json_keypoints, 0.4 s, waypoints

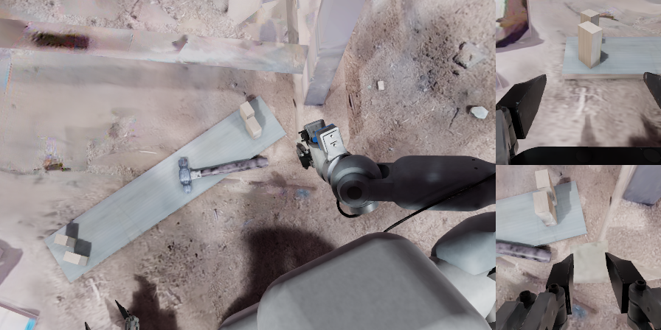R 363 -196 215, 53 0 -85, -2 -100 0, 30. L 210 404 133, 91 18 -37, 19 -98 0, 83. Camera 113 70 1455, 20 -9 -97, -43 -91 0
{"right": {"points": [299.3, -195.7, 317.2, 363.2, -171.5, 215.5, 362.4, -221.0, 215.3]}, "left": {"points": [101.0, 382.3, 177.4, 220.1, 353.3, 132.6, 200.2, 454.3, 132.6]}}

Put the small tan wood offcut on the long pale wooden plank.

{"right": {"points": [370.8, -74.8, 241.2, 434.3, -61.7, 139.7, 435.1, -81.7, 139.6]}, "left": {"points": [101.1, 382.4, 177.6, 220.3, 353.7, 132.8, 200.3, 454.3, 132.7]}}
